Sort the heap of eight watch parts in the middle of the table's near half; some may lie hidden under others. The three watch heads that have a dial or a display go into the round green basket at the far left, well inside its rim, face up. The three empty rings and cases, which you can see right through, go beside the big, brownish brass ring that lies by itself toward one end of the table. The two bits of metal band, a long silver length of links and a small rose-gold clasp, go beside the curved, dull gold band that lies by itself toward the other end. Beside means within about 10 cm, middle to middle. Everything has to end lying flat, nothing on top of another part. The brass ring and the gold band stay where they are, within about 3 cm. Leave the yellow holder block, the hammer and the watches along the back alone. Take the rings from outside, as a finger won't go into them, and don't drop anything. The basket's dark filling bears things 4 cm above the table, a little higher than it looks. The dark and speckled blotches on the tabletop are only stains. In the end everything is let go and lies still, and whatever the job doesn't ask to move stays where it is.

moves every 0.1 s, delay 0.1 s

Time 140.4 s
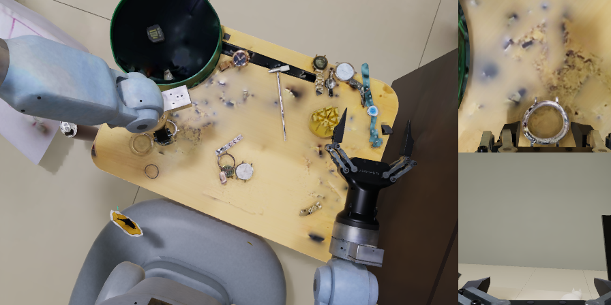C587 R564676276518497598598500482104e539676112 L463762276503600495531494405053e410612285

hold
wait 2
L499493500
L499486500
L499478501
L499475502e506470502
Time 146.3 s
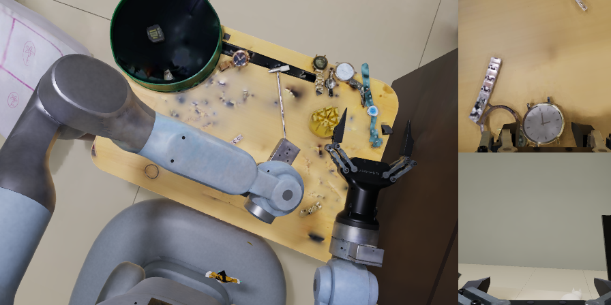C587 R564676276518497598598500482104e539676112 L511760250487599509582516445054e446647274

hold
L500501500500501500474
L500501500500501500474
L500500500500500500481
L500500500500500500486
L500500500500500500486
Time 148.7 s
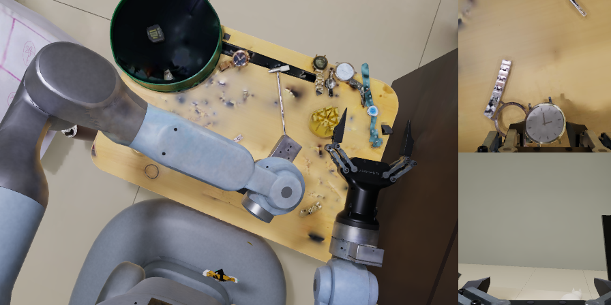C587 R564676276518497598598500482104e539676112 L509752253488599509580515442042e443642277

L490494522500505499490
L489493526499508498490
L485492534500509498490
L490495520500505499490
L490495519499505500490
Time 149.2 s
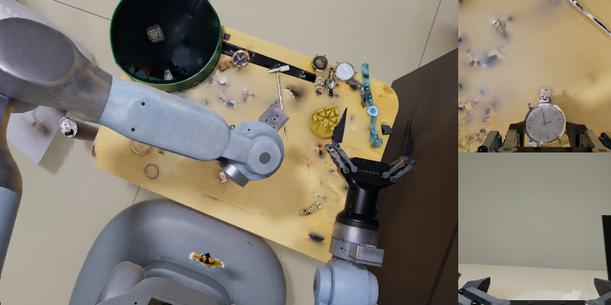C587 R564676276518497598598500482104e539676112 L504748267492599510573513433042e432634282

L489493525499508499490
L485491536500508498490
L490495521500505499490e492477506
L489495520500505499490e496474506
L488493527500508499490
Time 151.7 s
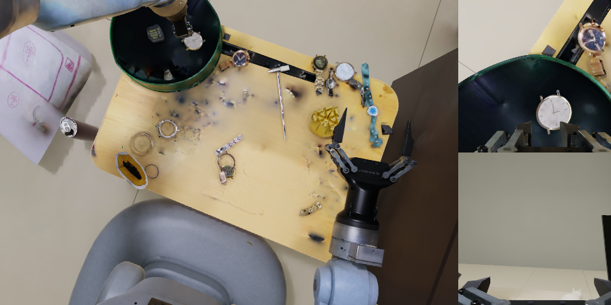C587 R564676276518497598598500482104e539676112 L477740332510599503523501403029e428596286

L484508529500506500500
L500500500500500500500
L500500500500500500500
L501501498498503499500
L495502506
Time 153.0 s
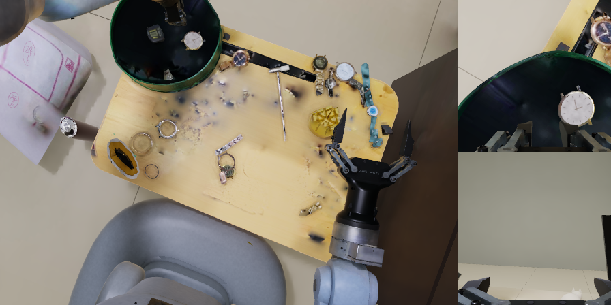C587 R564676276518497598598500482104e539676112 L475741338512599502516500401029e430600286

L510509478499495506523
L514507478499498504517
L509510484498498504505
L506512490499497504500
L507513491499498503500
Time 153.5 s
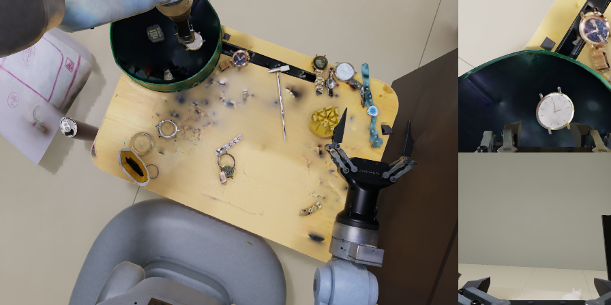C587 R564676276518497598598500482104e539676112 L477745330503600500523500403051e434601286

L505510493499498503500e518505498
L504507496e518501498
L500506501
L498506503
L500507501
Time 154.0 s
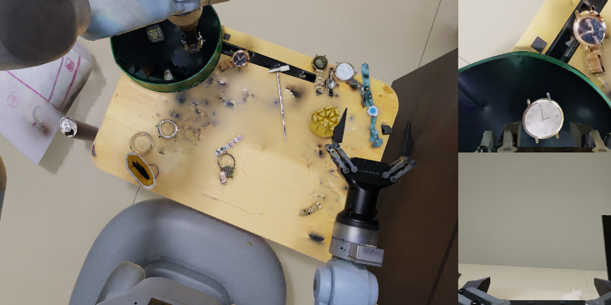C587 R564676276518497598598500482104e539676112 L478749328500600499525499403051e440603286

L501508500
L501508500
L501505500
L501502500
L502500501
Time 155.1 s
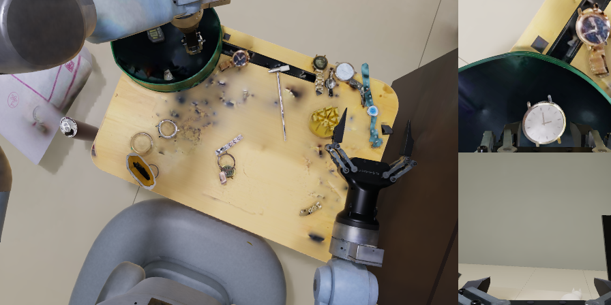C587 R564676276518497598598500482104e539676112 L479753328499600499525499403048e441606286

L500500500500500500483
L500500500500500500486
L500500500500500500486
L500500500500500500486
L500494500
L500488500
L500482501
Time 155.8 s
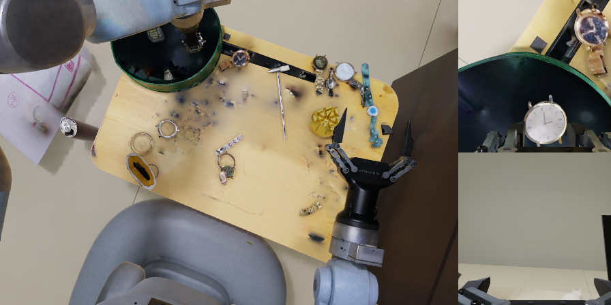C587 R564676276518497598598500482104e539676112 L479752327499600499524499403042e441606286

L499479502
L499486501
L499495500
L498500498
L498500499
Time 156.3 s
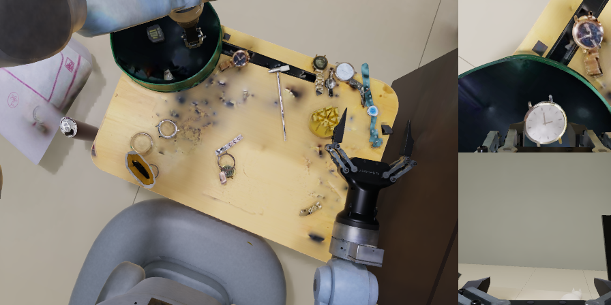C587 R564676276518497598598500482104e539676112 L479746328500600500524500403042e440600286

hold
hold
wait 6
L496498508500506500490
L492497517500512500490
L490498524501515500490
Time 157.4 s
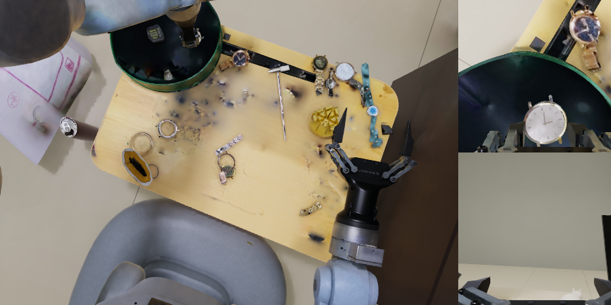C587 R564676276518497598598500482104e539676112 L477745329500600499518499402042e440601286

L491500522501517500490
L490503520501518501490
L491503520501517501490
L495503513501510500490e494512501
L497506510500508500490e492514501
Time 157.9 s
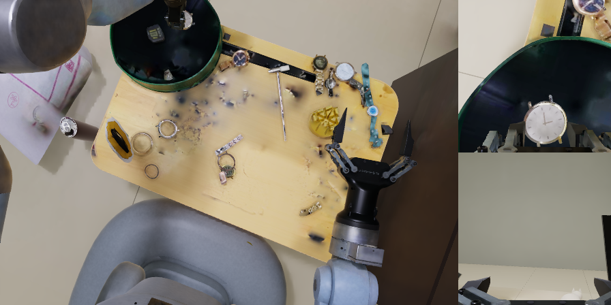C587 R564676276518497598598500482104e539676112 L473746338499600500490499400042e443604285

L501509506499509499490
L500509507500510499490
L500506505500508500490
L499506503501503500490
L501507501e494510500
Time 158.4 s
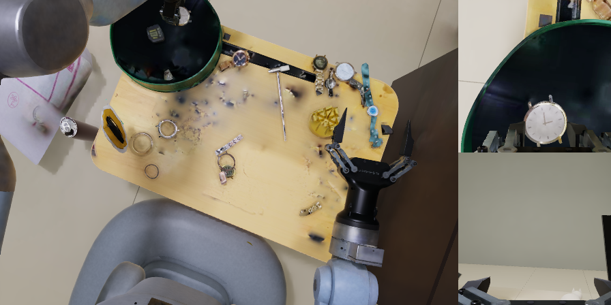C587 R564676276518497598598500482104e539676112 L471749342499600500475500403042e441610285

L501508500e493512500
L503508499499501499490
L503505500
L502503501
L503501500
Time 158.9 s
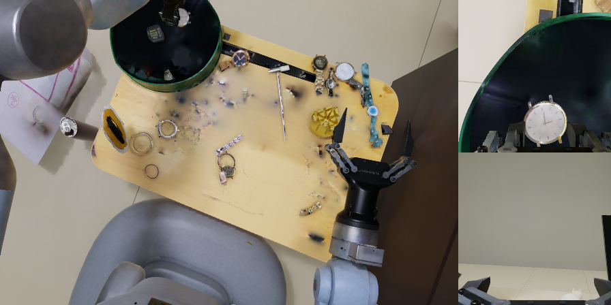C587 R564676276518497598598500482104e539676112 L471752343499600500473500404042e440614285

L503500500
L503500499
L503500499
L503500500
L503500499
L503500499
L503500500
L503500499
L503500499
L503500500
L503500499
L503500499500500500514
L503500500500500500511
L503500499500501500508
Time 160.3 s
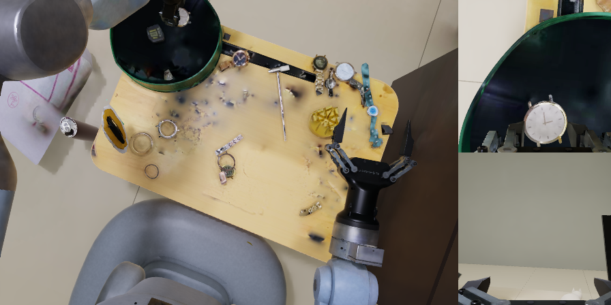C587 R564676276518497598598500482104e539676112 L471753343499600500474500404043e440614285

L503500499
L503500499
L503500499
L503500500
L502490500
L501479500
L500468502
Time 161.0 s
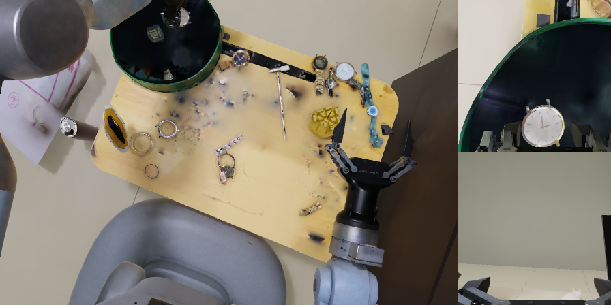C587 R564676276518497598598500482104e539676112 L472750342499600500473500404051e440612285

L500463502
L499477501e486484502
L499492501e489497501
L502501496
L501501497
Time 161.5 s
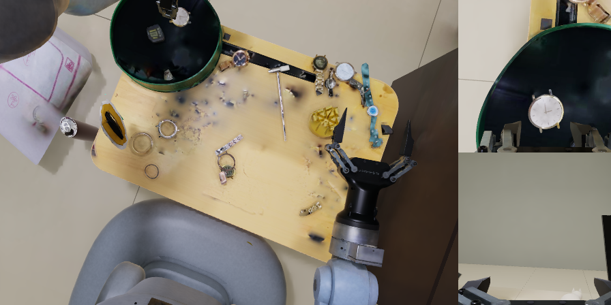C587 R564676276518497598598500482104e539676112 L471739343499600501473500404051e435603286

hold
hold
hold
L505500486499503500500
L509500472499506500500
L509500475499506500500
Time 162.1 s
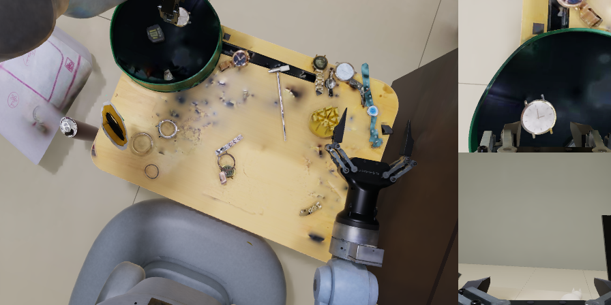C587 R564676276518497598598500482104e539676112 L473740339499600500470500405051e435602286

L508499474498506501500
L510499470499508501500e494493500
L512499465499509501500e493493500
L511500474498505500500
L510499476499505500500
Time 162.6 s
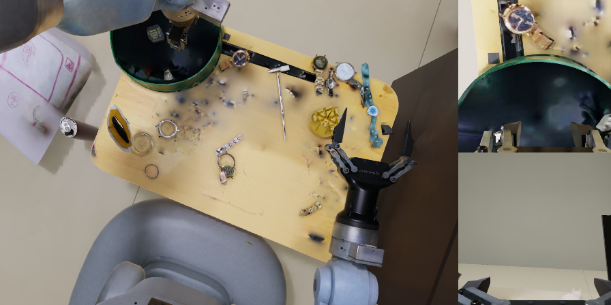C587 R564676276518497598598500482104e539676112 L477740325497600498459497409051e434597286

L510499472499507501500
L513499463498509501500
L510499477499506500500e497499500
L509500476499506500500e495502501
L510502470499507500500
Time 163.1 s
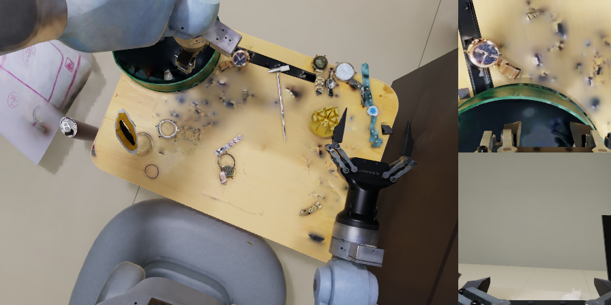C587 R564676276518497598598500482104e539676112 L482740312495600497449495414051e435595286

L513503461498509501500
L509501475498506501500
L510502477499506500500
L510505473499508501500e504506500
L513507463498509501500e507509500
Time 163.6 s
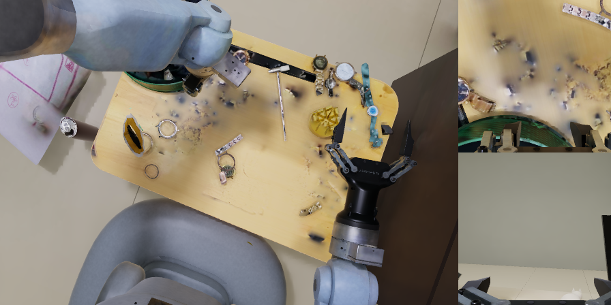C587 R564676276518497598598500482104e539676112 L487741298494600496439493421051e437595285

L509506474498505500500
L508507475499506500500
L510509472499508501500
L512511463498509501500
L508508476499506501500e505512500
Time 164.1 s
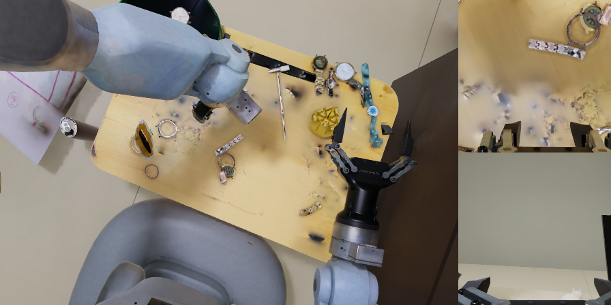C587 R564676276518497598598500482104e539676112 L492745284492600495429490430051e442598285

L507508476499506501500e504514500
L510510470498507500500
L511512464498508501500
L507508477499505501500
L507507481499505500500
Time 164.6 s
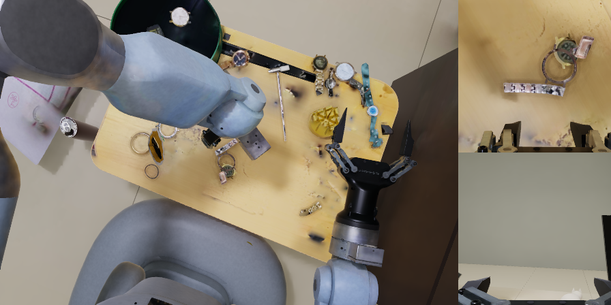C587 R564676276518497598598500482104e539676112 L496749270489599494422488439051e447604284

L507507482499505500500e504513499
L507507479499505500500e503516499
L506506481499504500500
L503504488
L503503490499502501500
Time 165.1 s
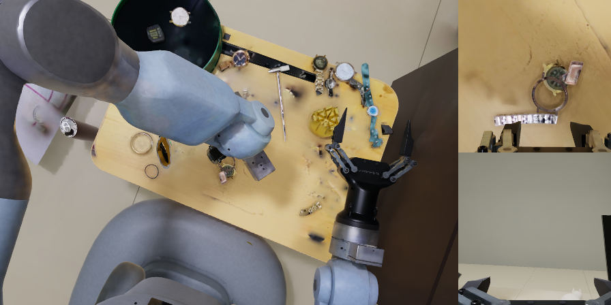C587 R564676276518497598598500482104e539676112 L499752262489599494417487445051e450609284

L503503492499502501500
L503503492499502500500e498510500
L503503494500502500500e495511501
L502503492
L503502491499502500500
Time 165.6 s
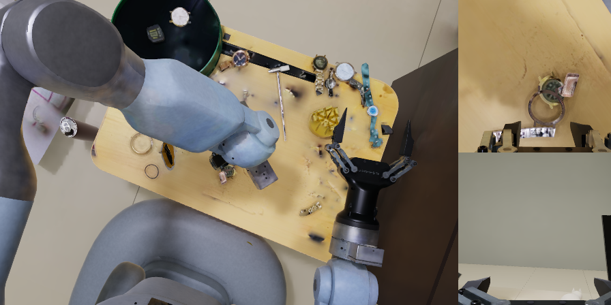C587 R564676276518497598598500482104e539676112 L500753259488599494416486448051e451612283

L502502493
L501501496
hold
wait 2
L500503498501507498500
L499506497501513496500
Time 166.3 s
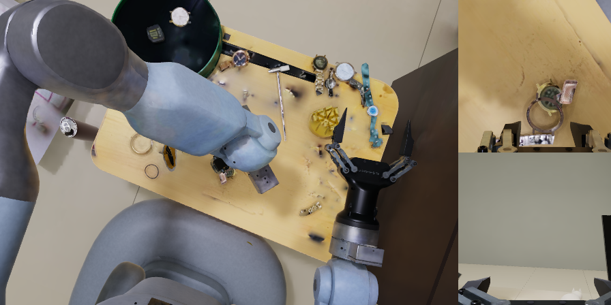C587 R564676276518497598598500482104e539676112 L501754257488599494414487451051e451613283

L496507497501515496500
L496507499502515496500e491506502
L497507499502515496500e487510503
L497508495500514496500
L498508496500512496500
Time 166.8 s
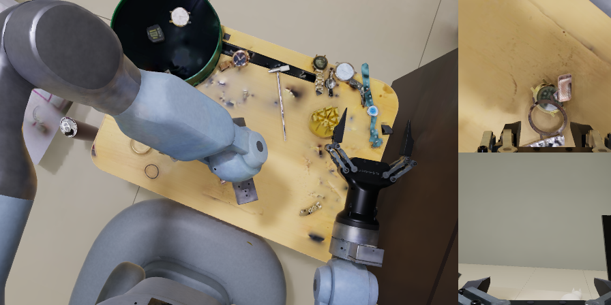C587 R564676276518497598598500482104e539676112 L501757256496600499403496476051e449615283

L497509499501510497500e490510501
L497507500501507498500e487513502
L498507496
L500506498
L500507500
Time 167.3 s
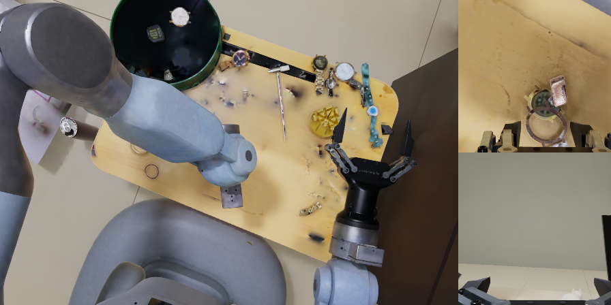C587 R564676276518497598598500482104e539676112 L500761255500600500401500489051e446618284

L500507501e488517499
L500505501e488515500
L500502499
hold
hold
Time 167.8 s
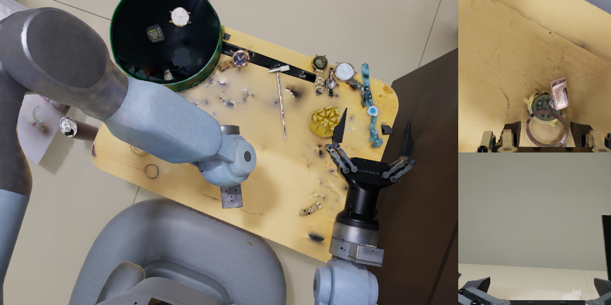C587 R564676276518497598598500482104e539676112 L500763255500600500401500490051e444622283

hold
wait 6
L500500500500500500475
L500500500500500500475
L500500500500500500482
L500500500500500500485
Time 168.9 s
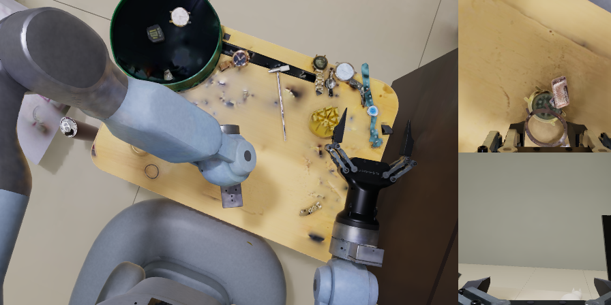C587 R564676276518497598598500482104e539676112 L500763255500600500401500489042e443622283

L500500500500500500485
L500500500500500500485
L500494500
L500487500
L501479500
L501474500e485492504
L501483500e487498502
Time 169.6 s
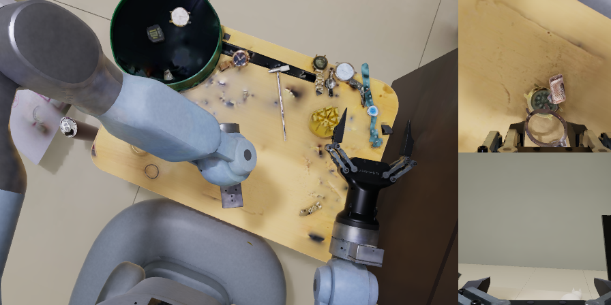C587 R564676276518497598598500482104e539676112 L500757256499600501401499489042e442619284

L503495497
L501500497
hold
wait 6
L486499502500493500490
L472498504500486500490
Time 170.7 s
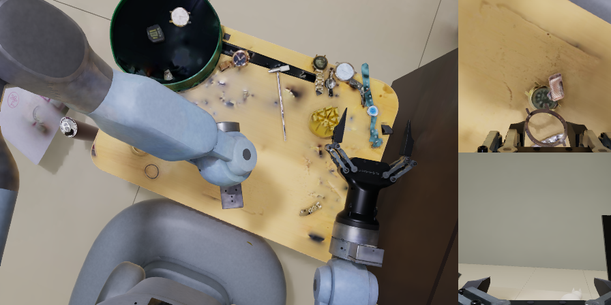C587 R564676276518497598598500482104e539676112 L499754256500600501401500487042e437619285

L463499504499483501490
L465499502499482500490
L466499502500481500490
L465500501499480500490
L466502501499481500490e454508492
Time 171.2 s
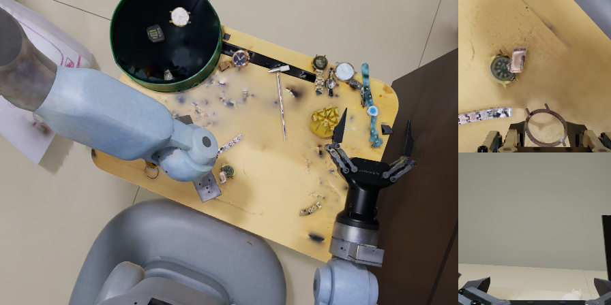C587 R564676276518497598598500482104e539676112 L482754258499600501410500456042e419620285

L468503502500483500490
L480502500499489499490
L485505500499491500490
L488508502500490500490
L487509501500491500490
